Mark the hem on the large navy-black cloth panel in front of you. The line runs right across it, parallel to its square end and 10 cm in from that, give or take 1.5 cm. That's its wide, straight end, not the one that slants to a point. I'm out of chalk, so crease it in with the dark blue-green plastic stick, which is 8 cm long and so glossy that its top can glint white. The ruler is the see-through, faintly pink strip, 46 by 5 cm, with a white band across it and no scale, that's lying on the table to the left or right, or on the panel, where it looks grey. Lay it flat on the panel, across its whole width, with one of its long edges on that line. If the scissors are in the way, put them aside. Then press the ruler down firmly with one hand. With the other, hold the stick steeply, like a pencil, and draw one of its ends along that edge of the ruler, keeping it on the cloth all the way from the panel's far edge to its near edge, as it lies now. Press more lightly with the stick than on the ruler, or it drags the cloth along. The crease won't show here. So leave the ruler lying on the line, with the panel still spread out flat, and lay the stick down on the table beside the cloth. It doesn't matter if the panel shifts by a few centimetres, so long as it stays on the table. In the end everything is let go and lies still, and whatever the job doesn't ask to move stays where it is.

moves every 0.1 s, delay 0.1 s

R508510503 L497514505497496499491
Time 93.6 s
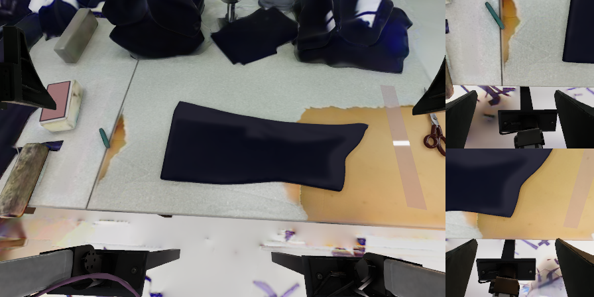C564 R592566306501587549600500498087 L416566310502588548600499498087

R516521506499502500500 L494528510495493499491
R521527508 L491537514494490498495
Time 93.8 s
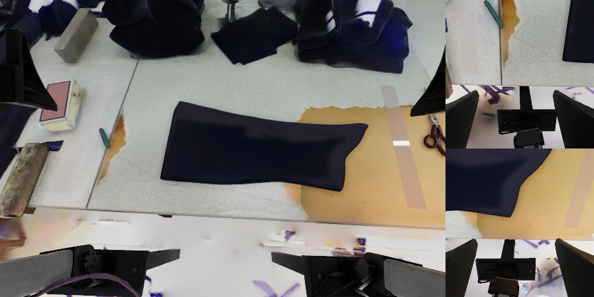C564 R594570307502588547600500497087 L415570311502589546600498500079

R515518505 L492529511495491499500
R515517505501500501500 L490529510495489499491
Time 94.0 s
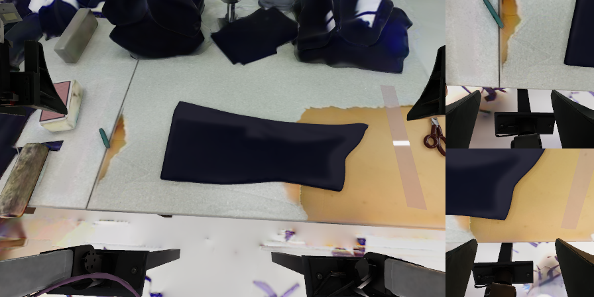C564 R598575308503589545600499495087 L415576313501591542600497504079

R516518508 L489530513495488499491
R520523509502500501500 L487537514493487499495
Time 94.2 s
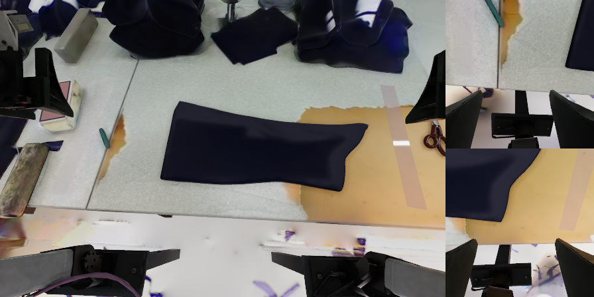C564 R600577309503589545600499494087 L414579314500591540600497507073

R514518506 L489530511494489499500
R514519507501499501500 L489530510494488499490
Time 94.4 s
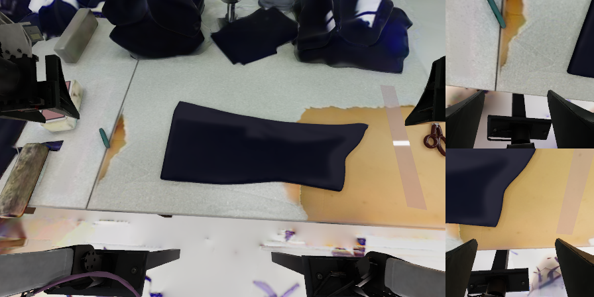C564 R604582310504589545600499493087 L412588317499594534599497514071

R516522510501500501500 L489530512496488499490
R520528511 L487537514494486499495
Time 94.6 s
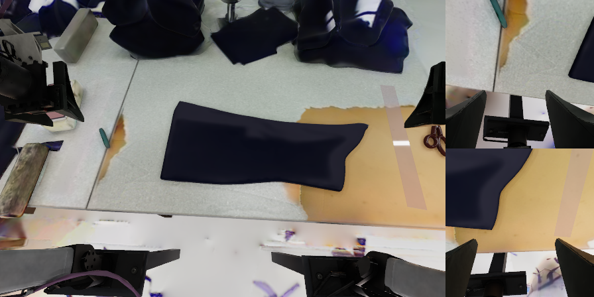C564 R607585311505589546600499492087 L411592319497594533598496518062

R515523508499500502500 L489530510494489499500
R515522508 L489530511494488499491
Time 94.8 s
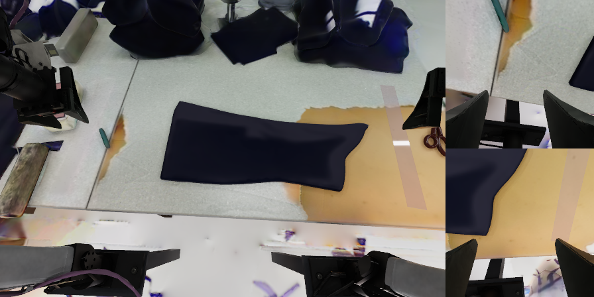C564 R610591312505590544600499491087 L410598321497596528597497524062

R517523510501500501500 L488531513495488499491
R521528511500501501500 L487538515494486499494
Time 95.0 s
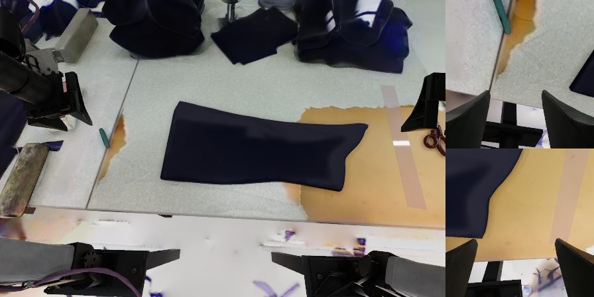C564 R613594314505589544599499490087 L409602323496597526596497528053

R515523507 L489532510494489499500
R515523508 L489531510494489499491
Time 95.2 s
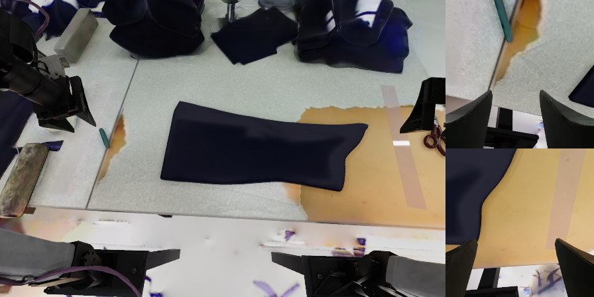C564 R616598314506590543599499489087 L407608324496598522594497533053

R517523510501500501500 L488531513495488500491
R521528510 L486537516495487500495
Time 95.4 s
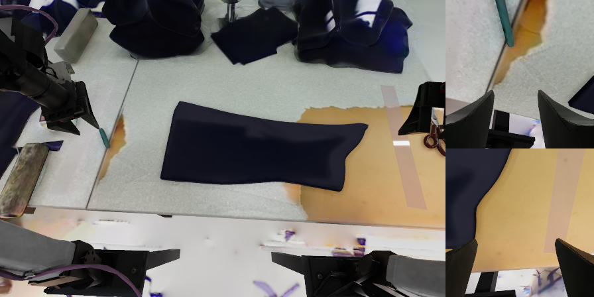C564 R619602316506590543599499488087 L406614326496598517592498538045

R515523507500500502500 L488529513496489500500
R515523507500500502500 L486525517497490500500
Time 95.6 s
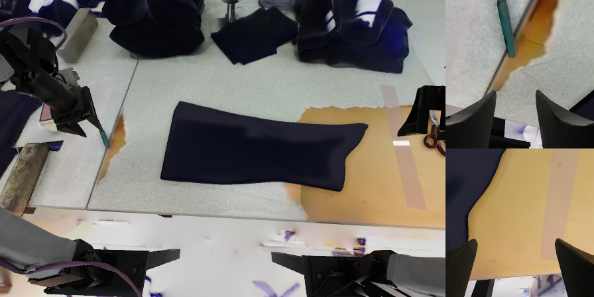C564 R623607317506591541599499487087 L405621327496599512590499543045

R518524510501501501500 L483523524498490500500
R522529511 L479526532499490501500
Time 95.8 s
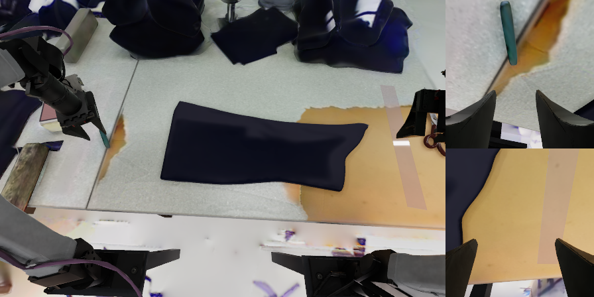C564 R626610319507590542599499486087 L404626329496600508589500546045

R515524507499501502500 L482518527500492501500
R517524508 L487506518502494502500
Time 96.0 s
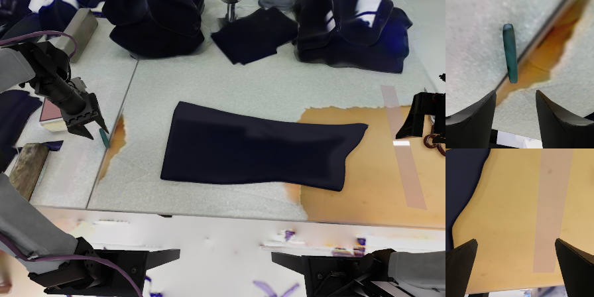C564 R629616319507591540599499484087 L402632332496600504587501550045

R521524511501500501500 L491496514504496502500
R525526512501501501500 L492492513505497502500
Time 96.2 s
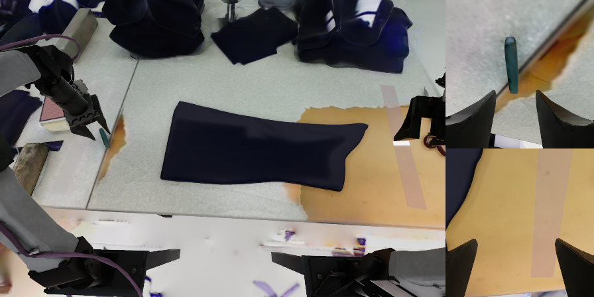C564 R631618320507591540599499484087 L401632333496600504586501551045

R518518510 L493493512505498502500
R518509512 L493493511504498502500
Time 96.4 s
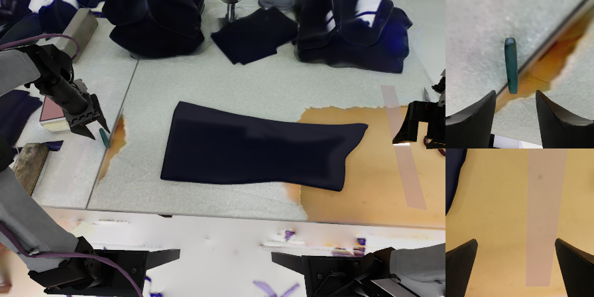C564 R634626320506593537598501482087 L401632333496600504586501551045

R519502515504499499500 L493493511504498502500
R522500517505499499500 L493495509503498502500
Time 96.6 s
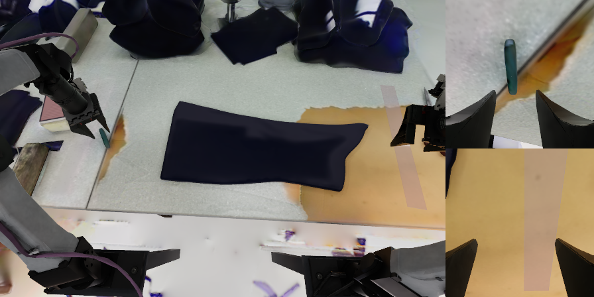C564 R636628320506593536598501482087 L401631335495600506585501552045

R520499517505499499500 L495498504
R518497516505499499500 L498500502
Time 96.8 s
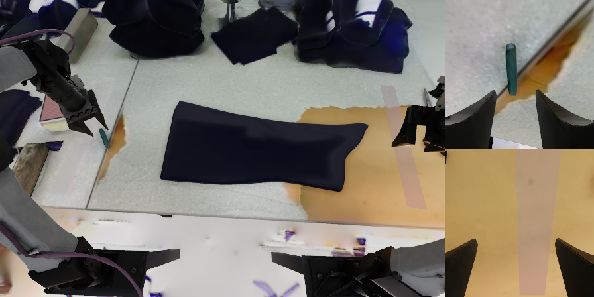C564 R638629321505593536598501482087 L400630335495600507585501553045

R516495516505499499500
R515495515505499498500
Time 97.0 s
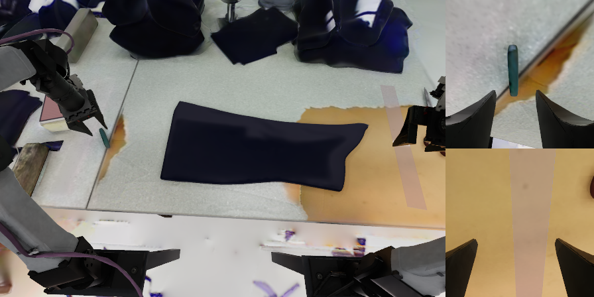C564 R640630322505593536598501482087 L399630336494600508585501553045

R515495515505499498500
R515496514505499499500
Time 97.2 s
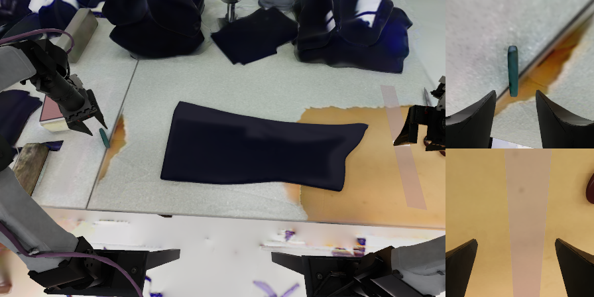C564 R641631323505593536598501482087 L399631336494600507585501553045

R515496514505500499500
R512494513505500499500
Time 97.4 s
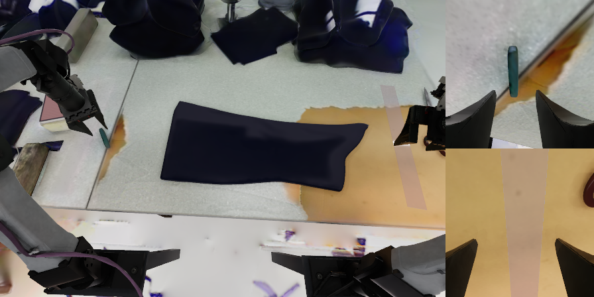C564 R642632323505593536598501482087 L399631336494600507585501553045

R509492512505499498500
R508491513505499498500
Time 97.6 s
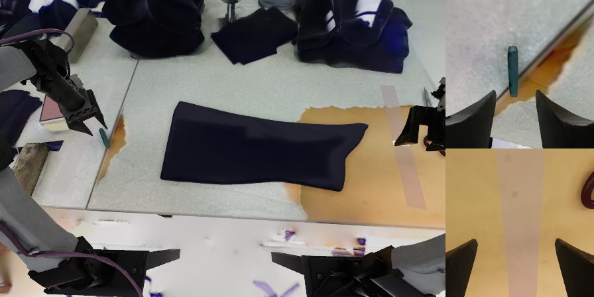C564 R643632323505593535598501482087 L399631336494600508585501553045

R508491512505499498500
R508491512505499498500
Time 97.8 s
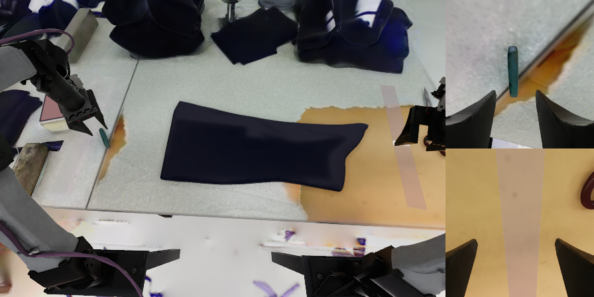C564 R643631324506593536598501482087 L399631336494600508585501553045

R506493509504499499500
R503497505
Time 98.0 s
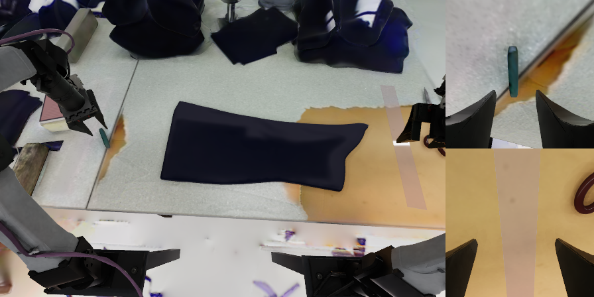C564 R644630326507592539598500482087 L399631336494600508585501553045

R501499502
hold
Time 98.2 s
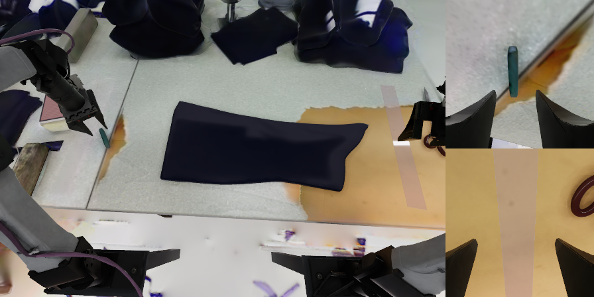C564 R645630326506592539598501483087 L399631336494600508585501553045

hold
hold
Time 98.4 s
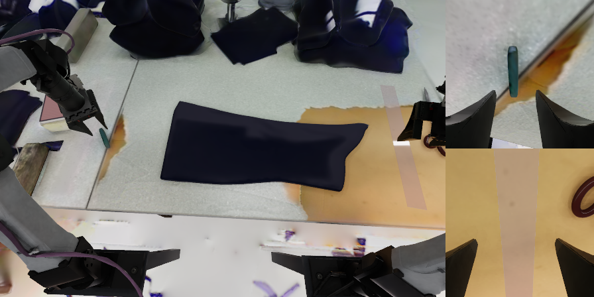C564 R645630326506592540599501483087 L399631336494600508585501553045

hold
R500503499 L499503499
R499506498499500501500 L499506499
R498509497 L499508498500501500500
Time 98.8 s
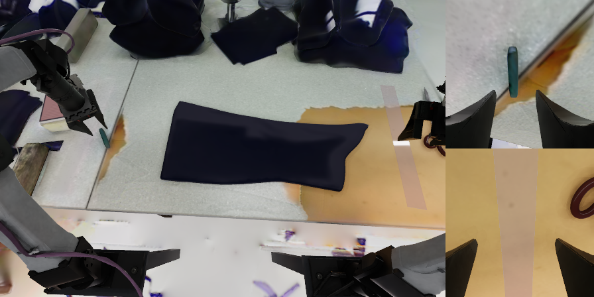C564 R645630326507591540599500483087 L399631336494599508585501553045

R496512495498500502500 L500511495
R496512494498500502500 L500514491497502499500
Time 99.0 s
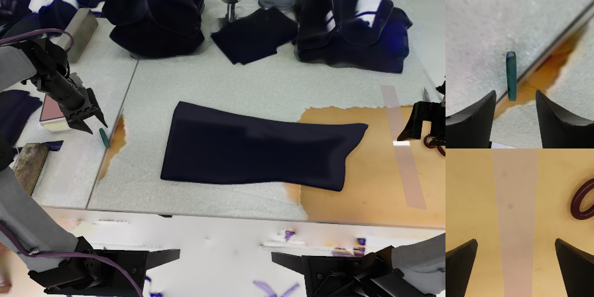C564 R645631327507591540599501483087 L399631338493599511585500553045

R494513493497500503500 L501516488496502498500
R493516491496500503500 L500517487495502498500
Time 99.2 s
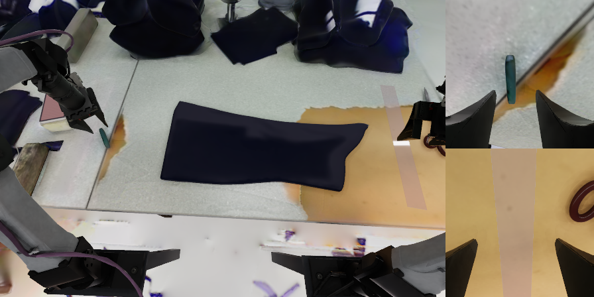C564 R646631327507591541598501483087 L399632338493599511585500553045

R492518490496500503500 L500517487496502498500
R491518490496500503500 L499517488496502498500
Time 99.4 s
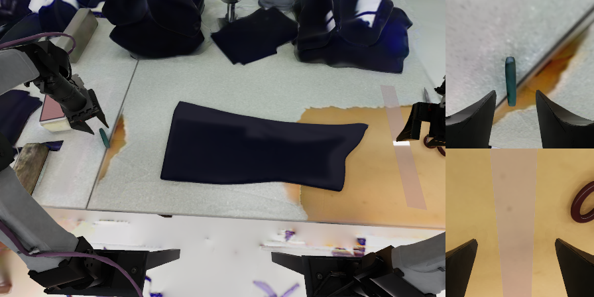C564 R646632327506591540598501483087 L399633338493599511585500553045

R490519488496500504500 L499517487496502498500
R490518488495500504500 L500515487496502498500
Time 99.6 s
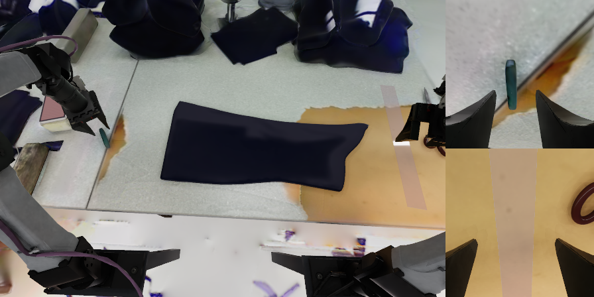C564 R645633327506591540598501483087 L398635338493599511585500553045

R491519488496500504500 L500513487496502498500
R491519490496500503500 L501511488496502498500
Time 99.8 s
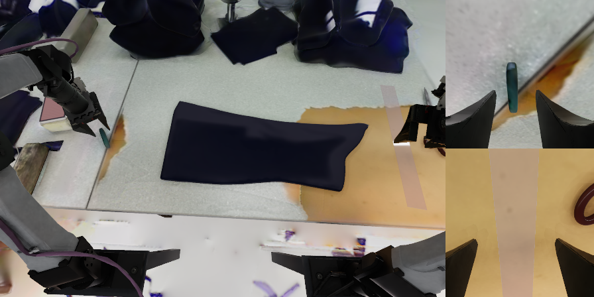C564 R645634327505592540598502483087 L398635338493599510585500552045

R491520490496500503500 L501511489496502498500
R491521489496500503500 L501511489496501498500
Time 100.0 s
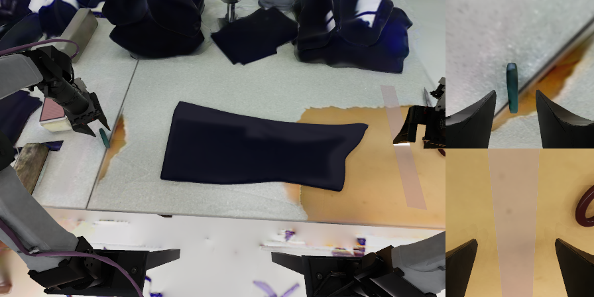C564 R645636327505592540598502483087 L398636338493599510585500552045

R491521489496500503500 L501510489497501498500
R491520489496500503500 L500510489497501498500
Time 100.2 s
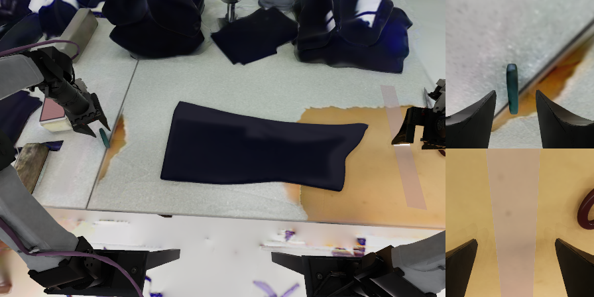C564 R645637327505592540598502483087 L398636338493599510585500552045

R491520489496500503500 L501509489497501498500
R491520489496500503500 L501509489497501498500
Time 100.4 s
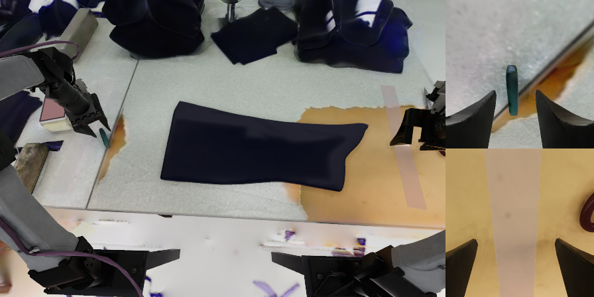C564 R645639327505592540598502483087 L398637338493599510585500552045

R491520489496500503500 L501509488497501498500
R491521489496500503500 L501509488496501498500
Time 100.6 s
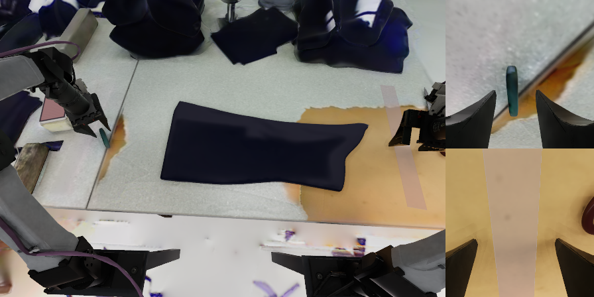C564 R645640327505592539598502483087 L398637338493599510585500552045

R500500500500500500500 L500500500500500500500
R500500500 L500500500
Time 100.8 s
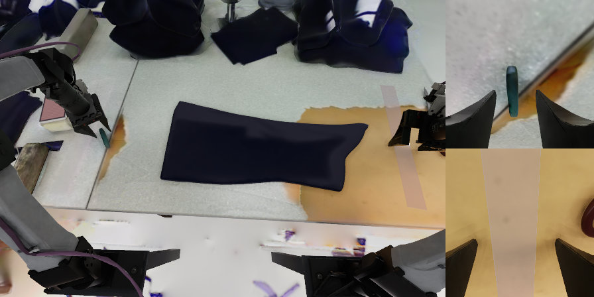C564 R646640327506591540598501483087 L398637337493599510585500552045

hold
R499501498
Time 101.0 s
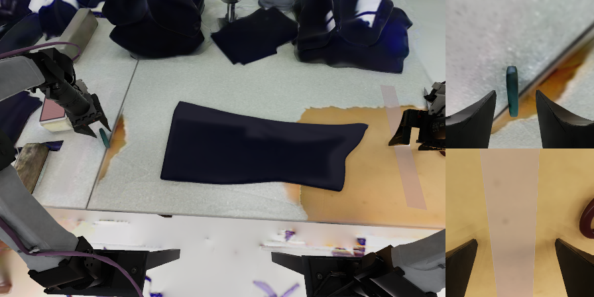C564 R646640328506591541598501483087 L398637337493599510585500552045

R498502497
R497502497
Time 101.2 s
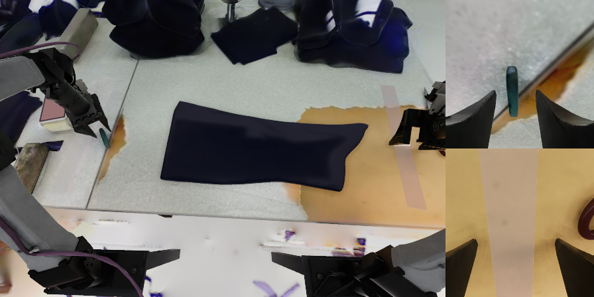C564 R646640328506591541598501483087 L398637338493599510585500552045

R498501498
R498501498
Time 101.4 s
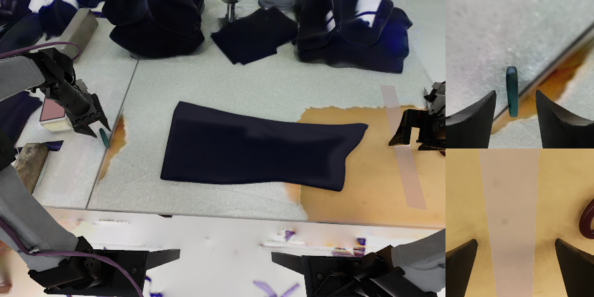C564 R646640327506591540598501483087 L398637338493599511585500552045

hold
hold
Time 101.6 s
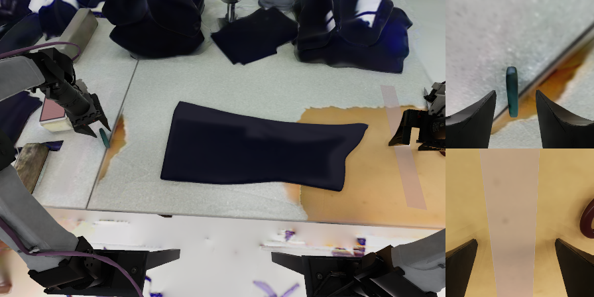C564 R646640327506592540598501483087 L398637338493599511585500552045

R498504498 L501505497499500499500
R497507496498500501500 L501510494498500499500
R497507496498500501460 L502514491497500499500
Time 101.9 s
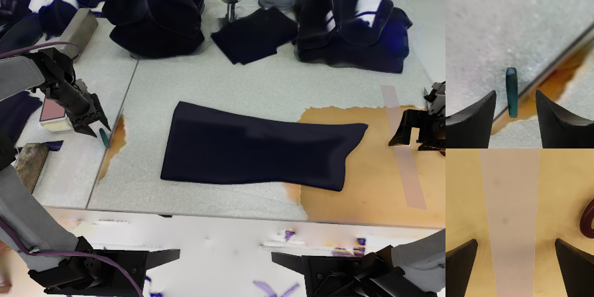C564 R646640327506592540598501483087 L398637338493599511585500552045

R497506496499500501460 L503517489496500498500
R497506496499500501460 L502513491496500499500
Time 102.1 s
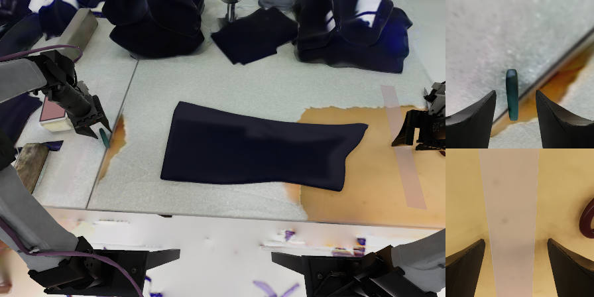C564 R646640327506592540599501483049 L398639337493599510585500552045

R496506496499500501460 L501510493497500499500
R494492497499500501460 L501506495
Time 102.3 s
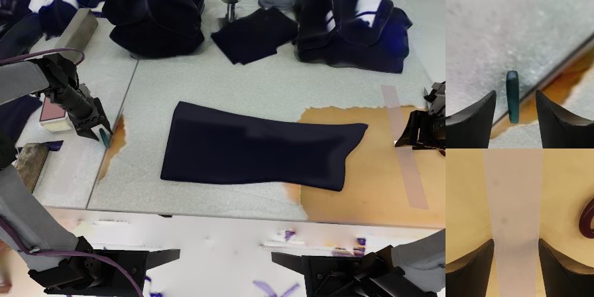C564 R646640327506592540599501483049 L398640336494599509585501552045

R492477498499500501460 L501505496
R492469499 L501505496
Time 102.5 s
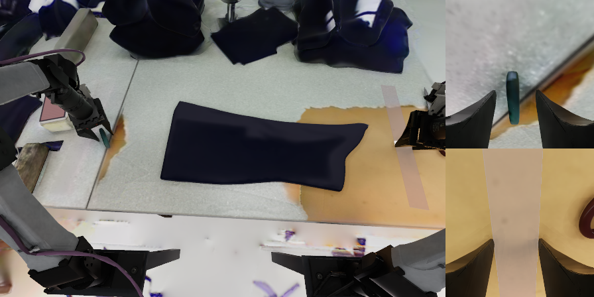C564 R645640326503593537599503483049 L398641336494599509585501552045

R489458505503500497490 L501505496498500499460
R484448509506500495490 L501504496498500499460
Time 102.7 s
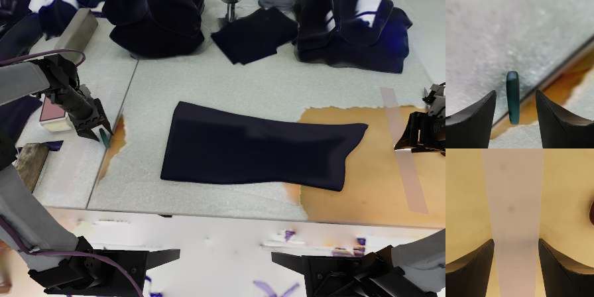C564 R643639324501594534598505483049 L399641336494599509585500552025

R482444512507500494490 L500504497499500500476
R474454511507501494490 L499504496499500500489
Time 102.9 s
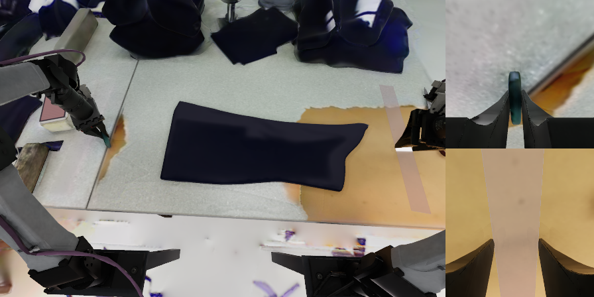C564 R639632325501593536599505485049 L399641336494599509585500552012

R467469508505501495490 L500504496498500500489
R459481503503502496490 L500504496498500500489
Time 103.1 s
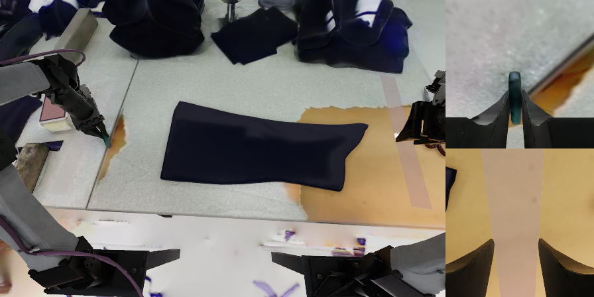C564 R635627327502592539599503486049 L399641336494599509585500552012

R468488500502502497490 L500504497
R469490498501503497490 L505492499501502500490
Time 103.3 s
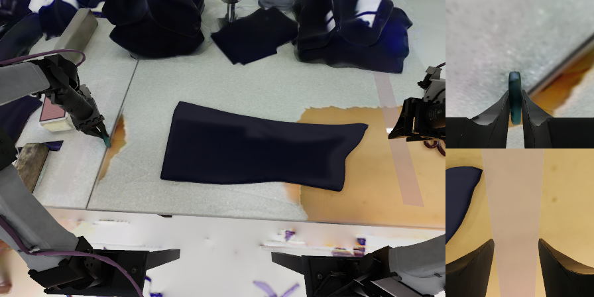C564 R627627328501592538599504488049 L399641336494599509585500552012

R467489499502503497490 L510480502504504499490
R460489499502503497490 L515468504506505499490
